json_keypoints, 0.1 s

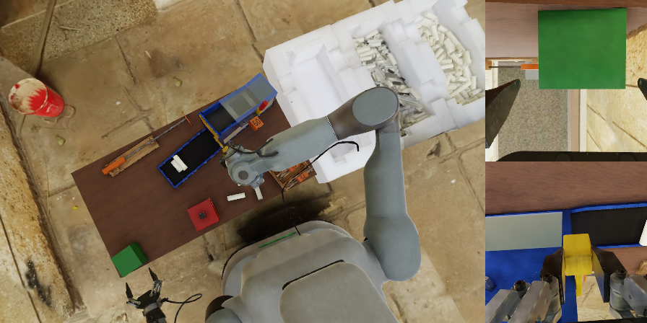R 422 50 358, 32 10 -94, -31 95 -1, 24. L 128 549 241, 91 17 -39, -19 98 -1, 100. Camera 275 58 1493, 8 -4 -100, -38 -92 0
{"right": {"points": [383.0, 38.3, 470.8, 428.7, 29.1, 358.0, 415.0, 71.0, 357.7]}, "left": {"points": [19.4, 528.0, 287.5, 116.6, 608.0, 240.8, 139.6, 489.7, 241.4]}}

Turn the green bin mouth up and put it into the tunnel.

{"right": {"points": [383.0, 38.3, 470.7, 424.9, 40.5, 357.9, 418.7, 59.6, 357.7]}, "left": {"points": [17.2, 532.3, 281.8, 114.9, 612.9, 236.7, 138.2, 493.8, 237.6]}}
